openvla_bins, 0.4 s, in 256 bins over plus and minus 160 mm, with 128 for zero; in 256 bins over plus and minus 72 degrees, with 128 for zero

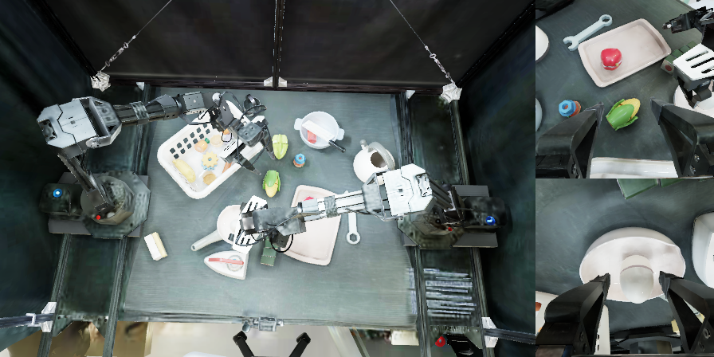R -83 136 1022, -29 19 94, -35 89 -29, 52. L -9 -39 961, 59 69 42, -67 71 -23, 52. Camera 1056, 1 -30 -95

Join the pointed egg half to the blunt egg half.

135 120 96 128 128 128 225 128 128 128 128 128 128 226
